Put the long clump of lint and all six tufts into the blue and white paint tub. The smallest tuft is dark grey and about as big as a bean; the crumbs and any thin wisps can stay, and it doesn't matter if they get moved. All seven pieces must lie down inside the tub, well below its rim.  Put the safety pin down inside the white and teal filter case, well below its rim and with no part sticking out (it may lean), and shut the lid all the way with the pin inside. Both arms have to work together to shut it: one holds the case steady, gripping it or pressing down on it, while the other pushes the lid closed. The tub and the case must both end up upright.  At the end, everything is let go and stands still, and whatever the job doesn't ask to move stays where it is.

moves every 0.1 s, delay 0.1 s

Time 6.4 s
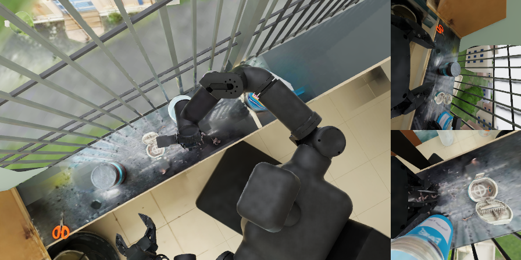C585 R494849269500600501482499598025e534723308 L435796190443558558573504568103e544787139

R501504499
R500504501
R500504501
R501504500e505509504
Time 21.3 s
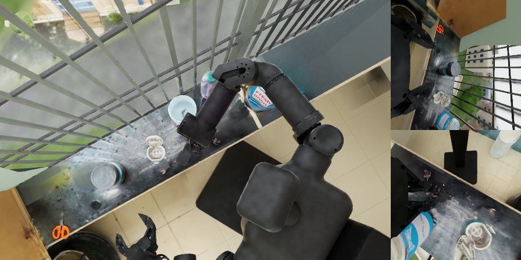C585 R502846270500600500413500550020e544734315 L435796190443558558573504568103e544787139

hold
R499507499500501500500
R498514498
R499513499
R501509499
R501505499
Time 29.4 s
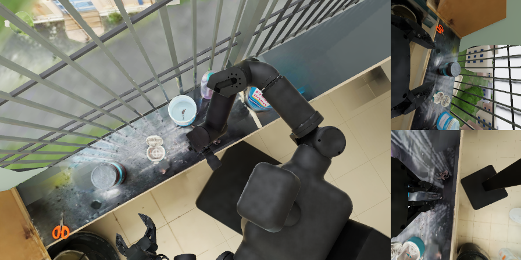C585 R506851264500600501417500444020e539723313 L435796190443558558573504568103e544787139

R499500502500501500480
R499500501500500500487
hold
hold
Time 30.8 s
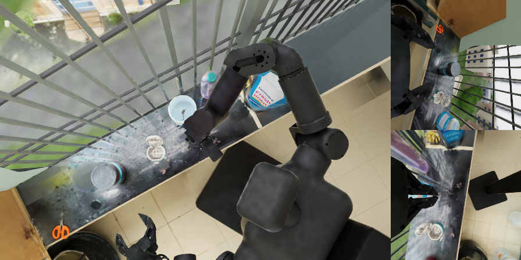C585 R501818276498600504422501438005e550701321 L435796190443558558573504568103e544787139

R469488553503497504496
R476500551502499502496
R479502543502499502496
R486503528
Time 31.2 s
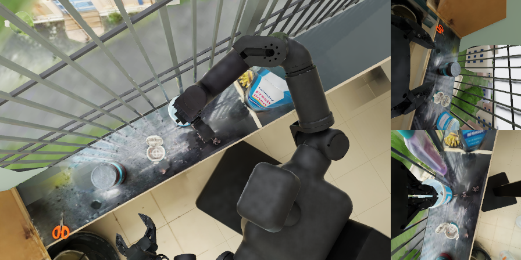C585 R490813294493600507425500434005e555698323 L435796190443558558573504568103e544787139

R492503516
R497502506
R500501502
hold
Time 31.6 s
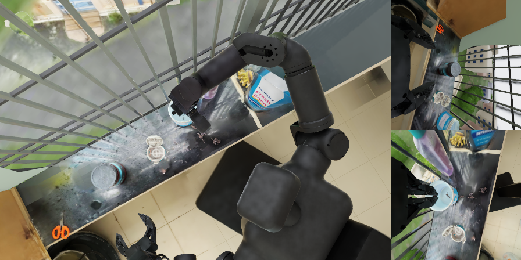C585 R487813301493599508425500434005e554699323 L435796190443558558573504568103e544787139

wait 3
R500513501
R500525501
R503543501
R504554500
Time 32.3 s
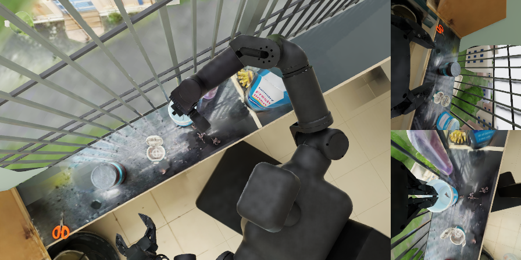C585 R486820301492599508425499434005e552703322 L435796190443558558573504568103e544787139

R508552497
R508545495
R505530496
R504519498
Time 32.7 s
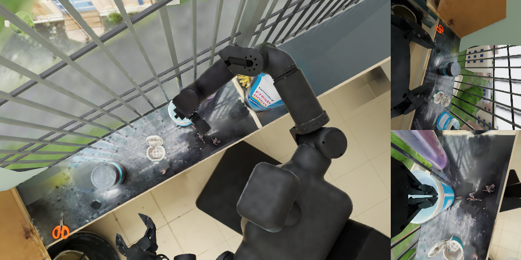C585 R488838300493599508425500434005e548713321 L435796190443558558573504568103e544787139

R500509500500499500514
R500505500500499500510
R500502500500500500508
hold
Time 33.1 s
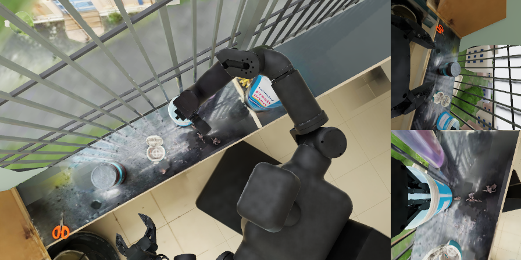C585 R489842300493599508426500433013e546715320 L435796190443558558573504568103e544787139

hold
hold
R500487500501499500500
R499472500
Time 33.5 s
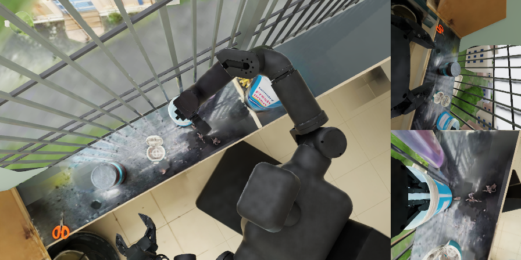C585 R489842300493599508426500433014e547714320 L435796190443558558573504568103e544787139

R497451501501498501500
R497437502501497502500
R502434493501497503511
R507437486501497503511
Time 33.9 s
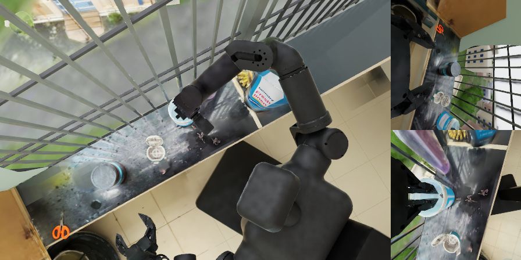C585 R490823299493599509428501430015e552704322 L435796190443558558573504568103e544787139

R521462467501496502508
R531485454501497502500
R533517456501496501500
R525537467501495501500
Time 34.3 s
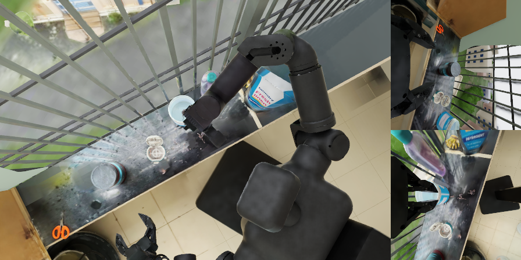C585 R498812286489599511431500428024e557696323 L435796190443558558573504568103e544787139

R517557483501495499500
R509566496500496499500
R502562506
R501554507501499499500
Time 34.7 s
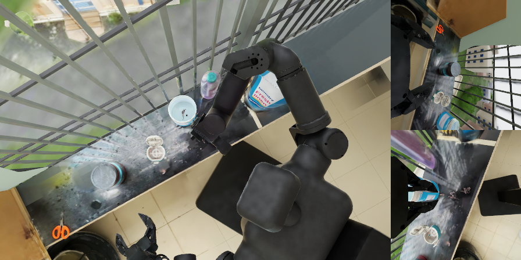C585 R502833281486598511435499424024e548706320 L435796190443558558573504568103e544787139

R499536505
R501522503
R499509502
R501503500
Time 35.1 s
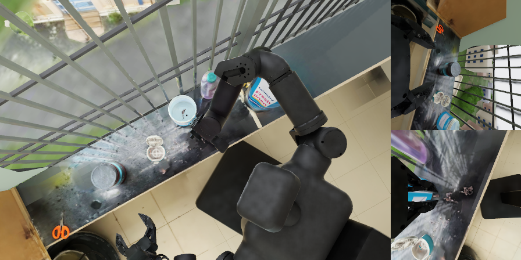C585 R501846283486598512436500423024e544715318 L435796190443558558573504568103e544787139

hold
hold
R498507501
R496514503
R497513503
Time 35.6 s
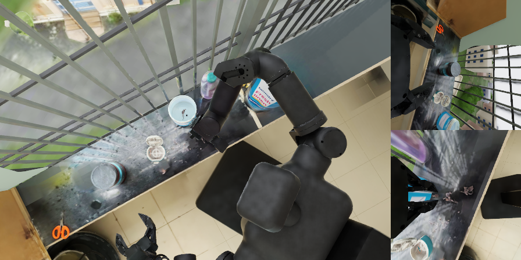C585 R500848283486598511436500423024e544717318 L435796190443558558573504568103e544787139

R499509502
R499505501
R500503501
R500501500500500499476
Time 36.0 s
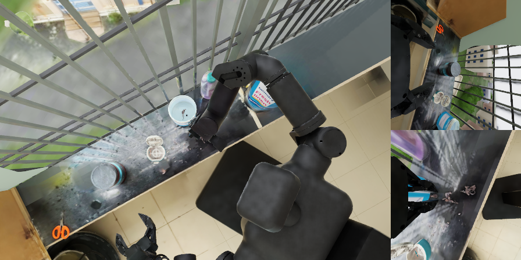C585 R500851284486598512436500423024e543719317 L435796190443558558573504568103e544787139

R501500500500500499476
R500500500500500500484e503502502
R500500499499500500490
R501500500499501500490
